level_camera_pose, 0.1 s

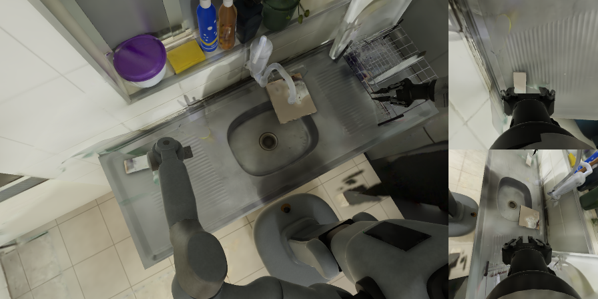R 548 837 365, -50 83 26, -38 -47 80, 18. L -250 999 140, -31 95 6, 29 16 -94, 87. Camera 1076, 1 98 20, 100 -1 0
R637709341450583526462453580018 L437750285469595506529516406087

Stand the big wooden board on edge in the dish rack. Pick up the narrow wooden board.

R631717340444579526464449578018 L433751287461592499528511405088
